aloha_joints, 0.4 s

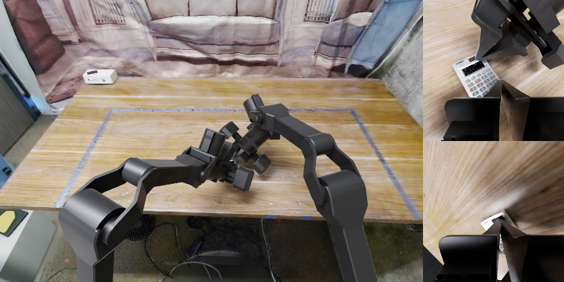R joints 17 141 119 -52 -23 58, 492 -24 21, 13 45 -89, -57 -70 -43, 0. L joints -28 116 68 1 12 -4, 429 -19 28, 49 -50 -71, -55 -81 20, 0. Camera -13 25 630, 69 4 -72, 3 -100 -2
[-0.486, 2.022, 1.187, 0.017, 0.217, -0.062, 0.00, 0.305, 2.454, 2.084, -0.916, -0.402, 1.008, 0.00]

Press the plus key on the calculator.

[-0.495, 2.022, 1.174, 0.036, 0.213, -0.076, 0.00, 0.308, 2.478, 2.111, -0.947, -0.392, 1.015, 0.00]
